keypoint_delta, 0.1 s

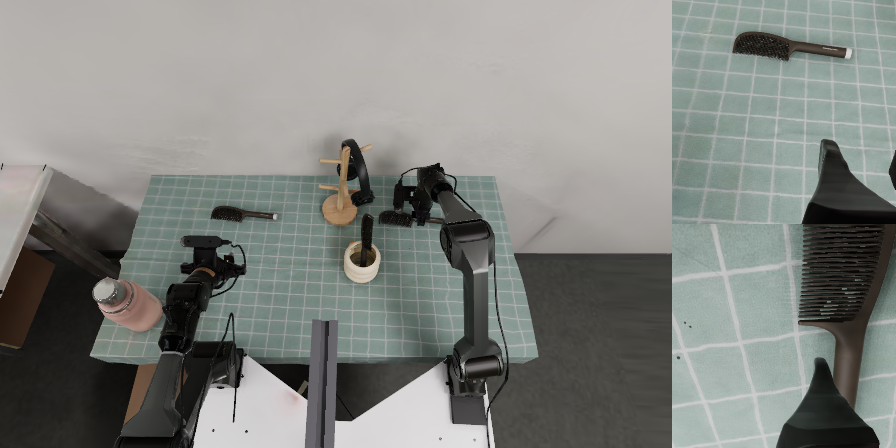R 270 1049 591, 7 100 5, 15 -6 99, 41. L -270 872 365, 2 73 68, 100 0 -3, 34. Camera 1099, 1 88 47, 100 -1 0

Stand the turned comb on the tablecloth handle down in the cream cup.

R508526505498500494499500503 L500500500505500500496500500
